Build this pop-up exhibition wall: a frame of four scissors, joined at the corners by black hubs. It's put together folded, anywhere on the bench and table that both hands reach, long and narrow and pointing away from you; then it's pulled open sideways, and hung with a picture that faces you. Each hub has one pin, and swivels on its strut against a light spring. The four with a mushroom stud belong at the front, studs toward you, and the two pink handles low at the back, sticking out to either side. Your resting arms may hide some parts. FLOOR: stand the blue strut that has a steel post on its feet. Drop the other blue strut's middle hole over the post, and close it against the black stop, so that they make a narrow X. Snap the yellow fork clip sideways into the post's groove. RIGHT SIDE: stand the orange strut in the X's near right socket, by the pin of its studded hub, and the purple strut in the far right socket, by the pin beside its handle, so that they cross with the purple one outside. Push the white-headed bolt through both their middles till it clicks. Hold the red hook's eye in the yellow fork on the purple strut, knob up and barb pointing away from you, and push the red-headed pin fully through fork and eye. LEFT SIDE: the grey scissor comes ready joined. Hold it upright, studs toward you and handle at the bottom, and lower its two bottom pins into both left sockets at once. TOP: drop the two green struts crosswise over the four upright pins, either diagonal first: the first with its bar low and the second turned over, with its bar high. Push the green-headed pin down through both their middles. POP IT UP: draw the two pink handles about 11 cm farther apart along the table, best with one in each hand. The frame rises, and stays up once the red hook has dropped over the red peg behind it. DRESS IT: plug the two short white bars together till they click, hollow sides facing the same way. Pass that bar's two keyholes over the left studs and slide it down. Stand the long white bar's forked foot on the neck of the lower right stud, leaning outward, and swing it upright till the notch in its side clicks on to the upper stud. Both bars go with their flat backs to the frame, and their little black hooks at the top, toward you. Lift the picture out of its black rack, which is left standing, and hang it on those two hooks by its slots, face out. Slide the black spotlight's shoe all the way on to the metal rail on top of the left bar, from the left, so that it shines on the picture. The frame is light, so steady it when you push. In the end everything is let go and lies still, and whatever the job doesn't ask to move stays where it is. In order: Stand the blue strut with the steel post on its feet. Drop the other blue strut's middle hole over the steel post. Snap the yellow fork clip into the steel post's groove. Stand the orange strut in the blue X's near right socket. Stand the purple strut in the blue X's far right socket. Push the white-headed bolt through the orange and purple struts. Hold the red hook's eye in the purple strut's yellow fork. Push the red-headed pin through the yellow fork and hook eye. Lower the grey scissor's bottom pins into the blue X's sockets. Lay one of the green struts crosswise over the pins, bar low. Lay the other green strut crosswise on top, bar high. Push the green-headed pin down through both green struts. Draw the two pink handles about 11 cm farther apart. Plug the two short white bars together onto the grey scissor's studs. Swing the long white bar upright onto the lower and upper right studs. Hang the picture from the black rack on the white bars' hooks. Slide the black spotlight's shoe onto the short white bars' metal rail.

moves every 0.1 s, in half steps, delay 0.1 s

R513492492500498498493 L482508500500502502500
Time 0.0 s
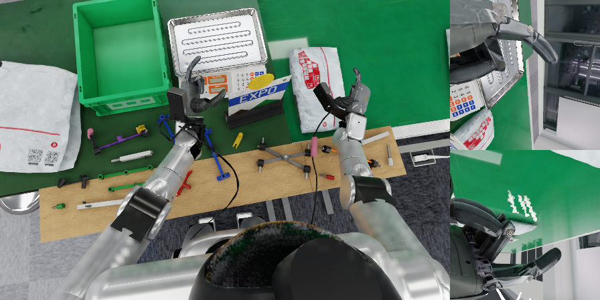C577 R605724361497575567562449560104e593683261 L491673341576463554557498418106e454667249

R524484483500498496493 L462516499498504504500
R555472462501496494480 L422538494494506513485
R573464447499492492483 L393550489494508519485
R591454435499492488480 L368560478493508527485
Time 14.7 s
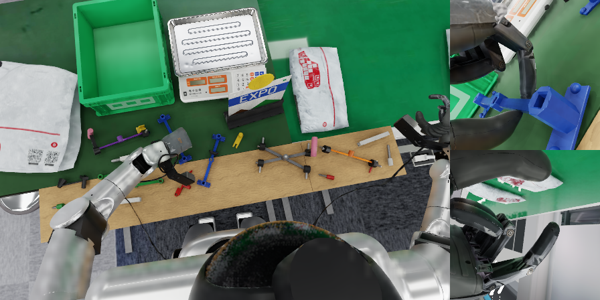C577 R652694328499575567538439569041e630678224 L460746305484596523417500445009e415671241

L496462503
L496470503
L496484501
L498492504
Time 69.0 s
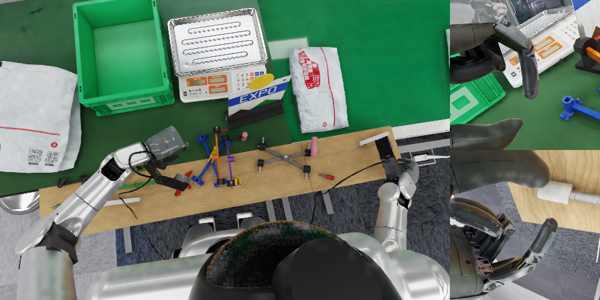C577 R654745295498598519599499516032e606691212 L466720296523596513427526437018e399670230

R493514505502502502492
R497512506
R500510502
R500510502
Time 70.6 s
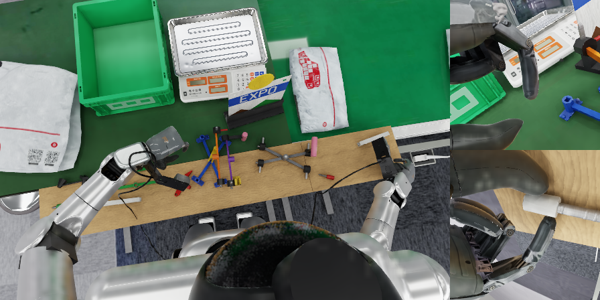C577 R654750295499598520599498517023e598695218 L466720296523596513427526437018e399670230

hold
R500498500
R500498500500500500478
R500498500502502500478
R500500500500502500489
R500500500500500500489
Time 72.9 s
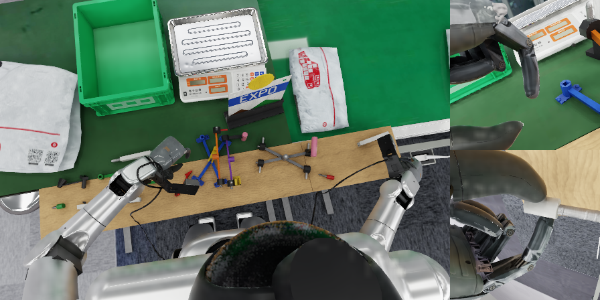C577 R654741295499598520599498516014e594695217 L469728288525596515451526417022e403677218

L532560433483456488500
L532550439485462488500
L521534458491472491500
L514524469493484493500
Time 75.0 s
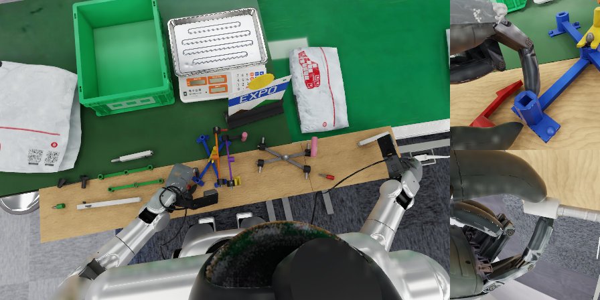C577 R654741295499598520599498516014e594695217 L476748277529595513482519403023e417685206

L504498502502502500475
L504498500502502498486
L504498500502502498486
L502498502502500500486
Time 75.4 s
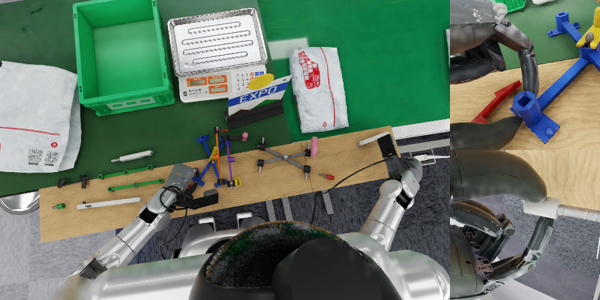C577 R654741295499598520599498516014e594695217 L477748277529595514482519404016e418685206

L504498500500496500490
L506500499500494500490
L513500494500488498490
L517500490500480498490
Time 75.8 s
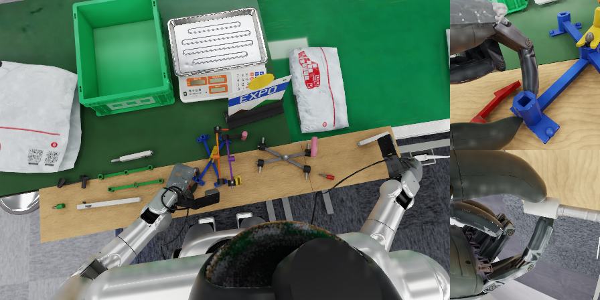C577 R654741295499598520599498516014e594695217 L477748277528595515486520403016e419686205

L520500488500478498490
L520500488500482498490
L515500490498486498490
L515500492498486498490
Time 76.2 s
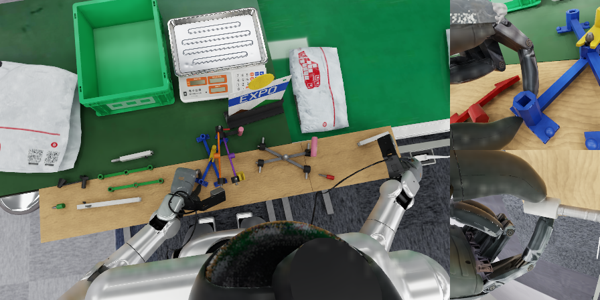C577 R654741295499598520599498516014e594695217 L480748276526595519500520402016e424687201

L515498494500486500490
L515500494500486500490
L511500495500488498490e535502476
L508500497500490498490e535502476
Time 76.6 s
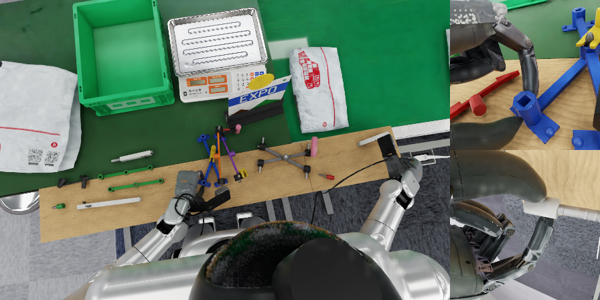C577 R654741295499598520599498516014e594695217 L482748275523595522509521403016e428687199

L511500493
L509500495
hold
hold
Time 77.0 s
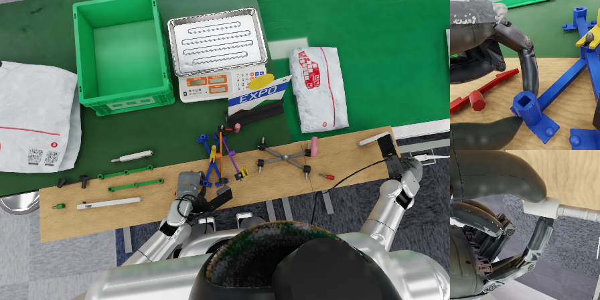C577 R654741295499598520599498516014e594695217 L483748275523595522511520403016e432687197

hold
hold
hold
hold
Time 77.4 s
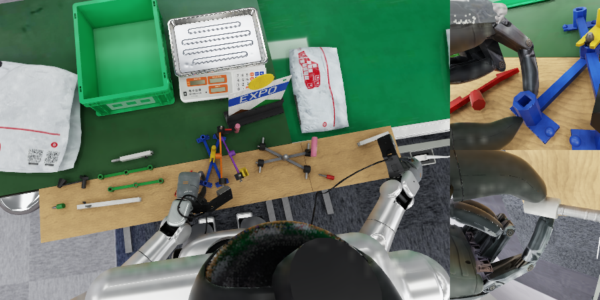C577 R654741295499598520599498516014e594695217 L483748274523595522511520403016e432687197

hold
hold
L498500500500500500523
L498500500500500500523
L500500500500500500516
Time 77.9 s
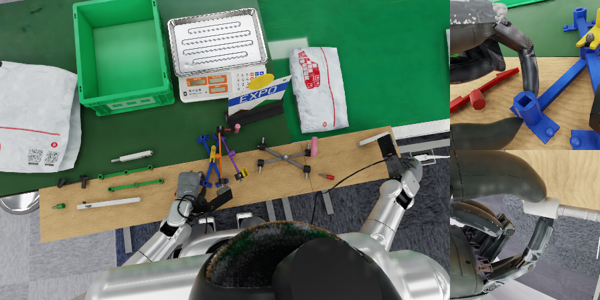C577 R654741295499598520599498516014e594695217 L483747275523595522511520403030e432687197

hold
hold
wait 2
L496488498
L493474493
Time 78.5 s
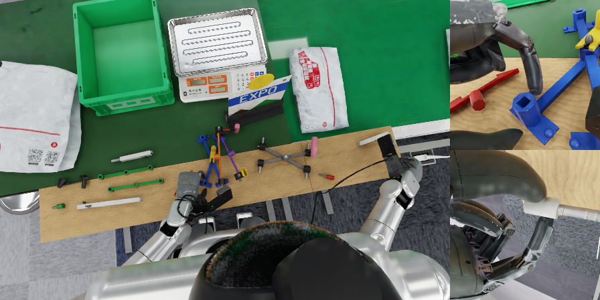C577 R654741295499598520599498516014e594695217 L483747274523595522511520403032e431687196

L489462491
L485458488
L501466494496508498500e503498474
L514478500495516495500e513500490
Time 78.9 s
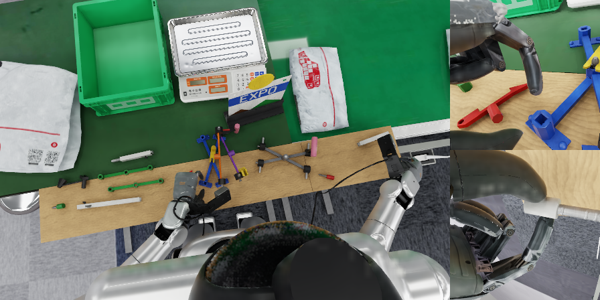C577 R654741295499598520599498516014e594695217 L481739273524595521508519402032e428687194

L544468505489528491494
L557454515487540488494
L563436528488548486494
L567434528486552486500
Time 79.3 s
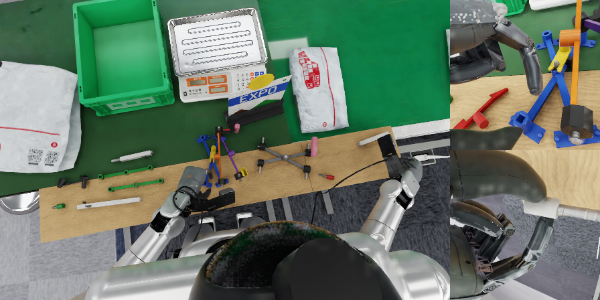C577 R654741295499598520599498516014e594695217 L491733273533594505487510401028e429687199

L569432533488550486500
L567434530488548486500
L559442527489542489500
L551450526493536491500
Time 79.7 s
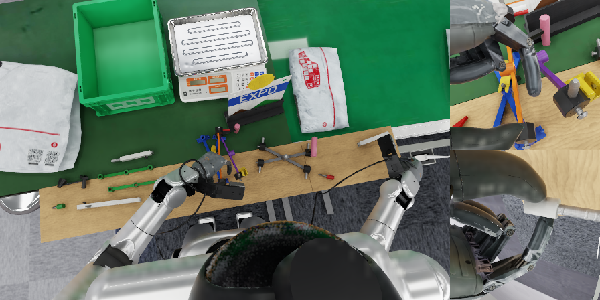C577 R654741295499598520599498516014e594695217 L504721277540589480453501411025e430686217

L538464519495526493500
L525474513497516496500
L513488506498508498500
L506494503
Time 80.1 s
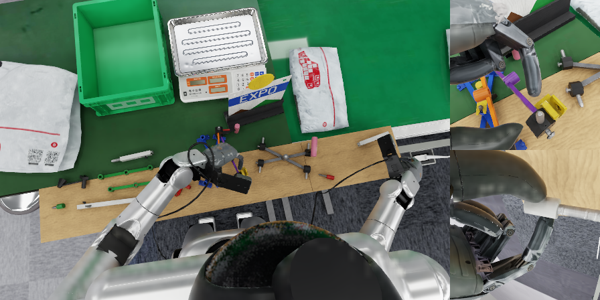C577 R654741295499598520599498516014e594695217 L511715280540586469440500420025e433682229

hold
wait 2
L504506497
L509514493
L511526491
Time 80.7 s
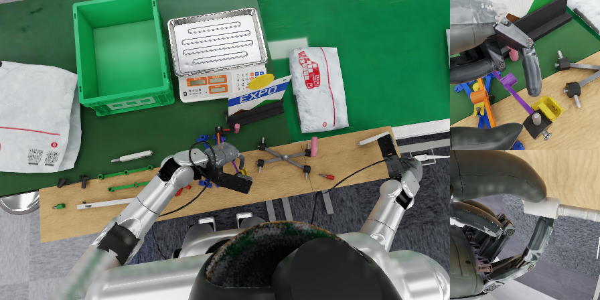C577 R654741295499598520599498516014e594695217 L512716280540587470439500421025e434682229

L514532486
L512526487
L509516491
L504506497500500500476
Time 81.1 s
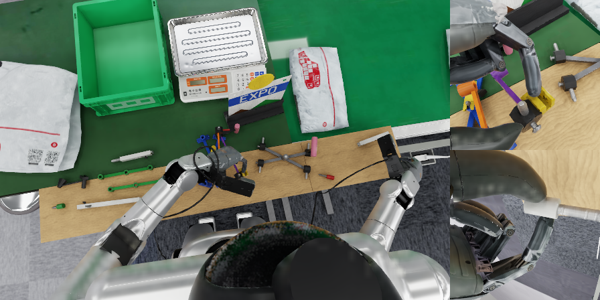C577 R654741295499598520599498516014e594695217 L514721278540586469439500421025e435682229

L502504496500502500476
L500502498
hold
hold
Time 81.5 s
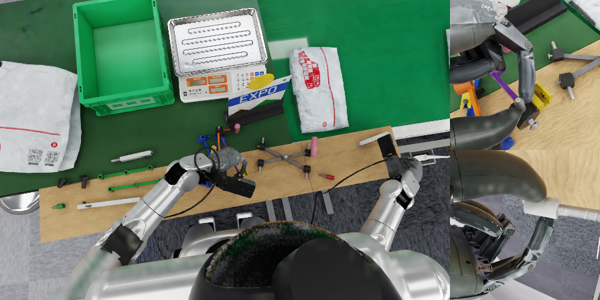C577 R654741295499598520599498516014e594695217 L514721278540586469438500421006e435682228

L496500500
L492500499
L483500494
L475502491
L469504490
L469504490
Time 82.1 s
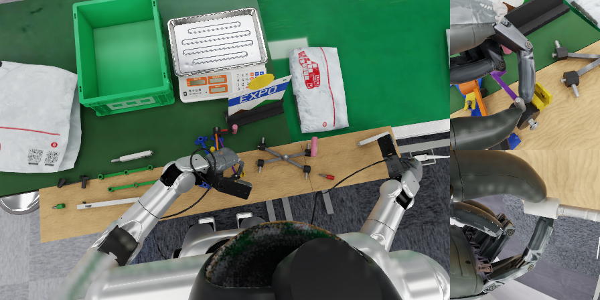C577 R654741295499598520599498516013e594695217 L511721277540587470438501421006e432683227

L467504490
L467502492
L467502494
L470504494
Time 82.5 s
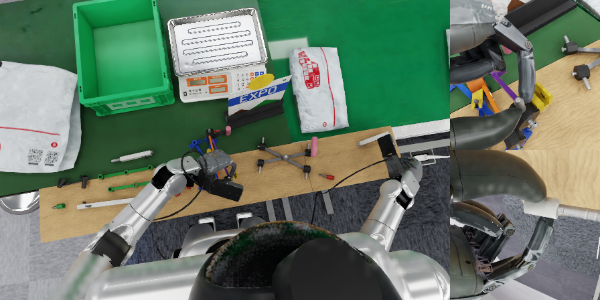C577 R654741295499598520599498516013e594695217 L505721275540587469438501421006e428683225

L476504495
L482502496e480496500
L490502497498498502523
L494502501500498502523
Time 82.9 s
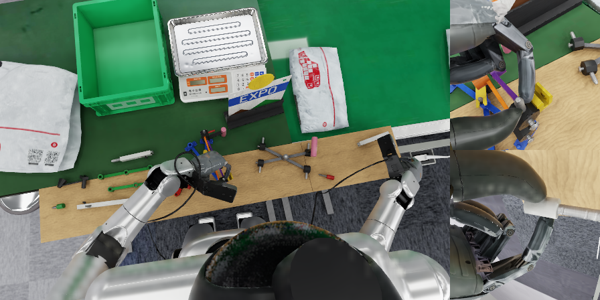C577 R654741295499598520599498516013e594695217 L501721274540586469439500421009e424683224

L498500500500500500514
hold
hold
hold
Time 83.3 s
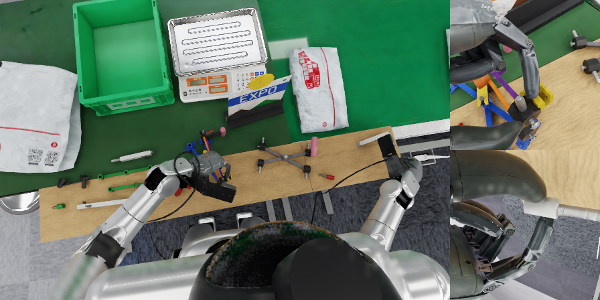C577 R654741295499598520599498516013e594695217 L501721274539587469439500421021e423683224

hold
L495490505
L491480509
L484470514
L482464514
L489478511
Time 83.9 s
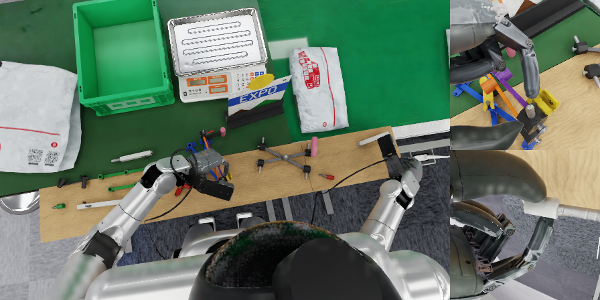C577 R654741295499598520599498516013e594695217 L499717276540586469438500421021e422682225

L495494505
hold
hold
R485496510502494502490 L498502504497492496500
R470492518502488502490 L497504508493486491500
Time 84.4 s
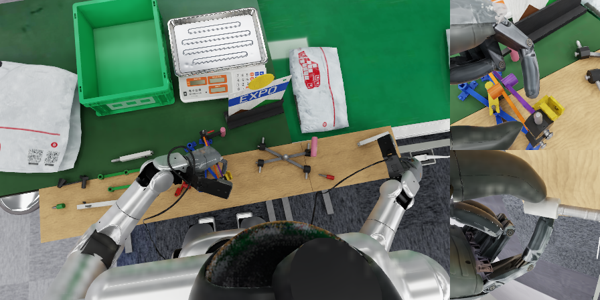C577 R653740296498598520598498517013e594695216 L498714277541586470440500420022e422682224

R435486534503478504490 L497512512486472480500
R412484546503470508490 L496516518481460472500
R395480552503464508490e477504505 L490524519478454469500
R389476553503462508490e479504507 L487526521476452469500
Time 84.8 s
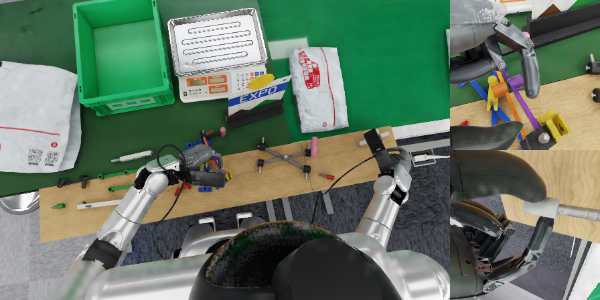C577 R640737304491597521594502534013e592695216 L496716282560575474459500409022e424684219

R379474550503460508490 L481530520474448469505
R380472546503460508490 L477532519473448471505
R379474537503460506490 L473538519473448473505
R377472533503458506490 L469540520473448473500
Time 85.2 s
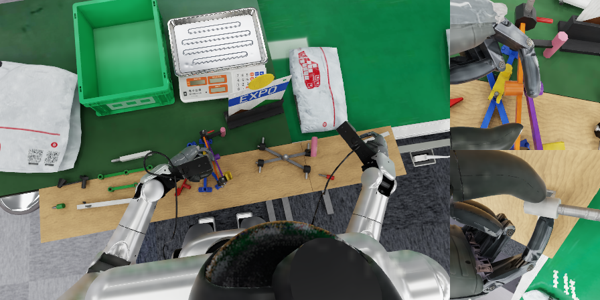C577 R612731314478596518578506562013e590696218 L489722289584554493500487401025e431687209

R376476525501456506490 L468542514473450474500
R378474523501456506490 L469542510474452479500
R377476515500456504490 L477532503480466483500
R376478511502456502490 L486524500487478488500e505500491
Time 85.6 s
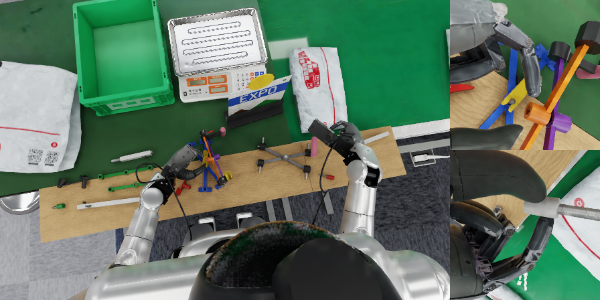C577 R588727318470595510557509582013e589696220 L483729292590542512526471408026e437688204

R375484503500454502490 L494512501495488495500e492500497
R373486496498452502490 L499508496
R374492491498452502490
R377496487498450502490
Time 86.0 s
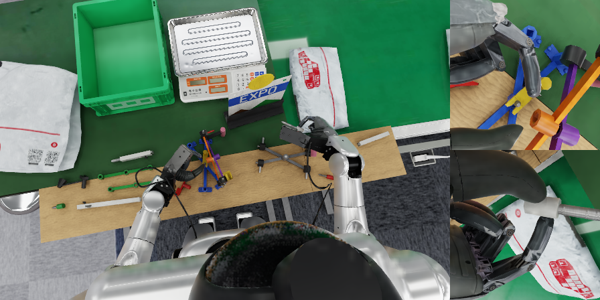C577 R558724318466594497522511597013e589696227 L481731292590539517532466411026e437688203

R378506479496446500490
R380510473496446498490
R387520468495444495490
R392526464493444493490
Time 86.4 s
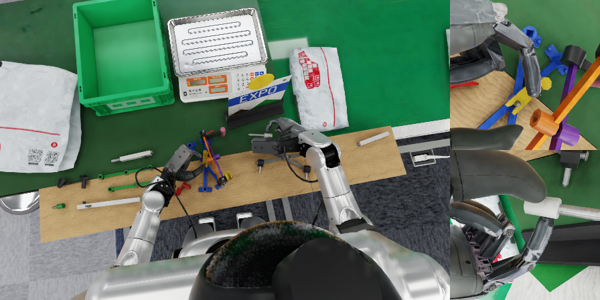C577 R535726312470594482487515598013e588694235 L481731292590539517532466411026e437688203

R413530469493452493490 Le488500503
R427528475495456493490 Le485500504
R454522484497470494490 L496500501
R473512493499482496490
